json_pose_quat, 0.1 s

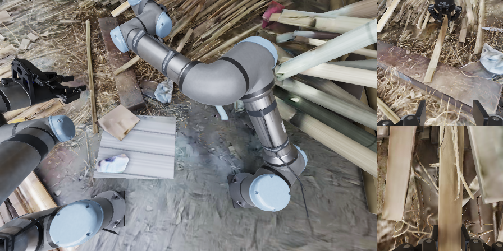R 812 27 109, 28 -18 -94, -82 -56 -13, 29. L 478 341 241, 62 -49 -61, -70 -70 -14, 60. Camera 75 -1 765, 33 -11 -94, -13 -99 7
{"right": {"position": [0.812, 0.027, 0.109], "rotation": [0.013, 0.867, -0.469, 0.167], "gripper": 0.029}, "left": {"position": [0.478, 0.341, 0.241], "rotation": [0.109, 0.819, -0.369, 0.426], "gripper": 0.060}}

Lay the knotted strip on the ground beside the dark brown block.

{"right": {"position": [0.780, 0.068, 0.119], "rotation": [0.000, 0.877, -0.456, 0.150], "gripper": 0.000}, "left": {"rotation": [0.109, 0.818, -0.369, 0.427]}}
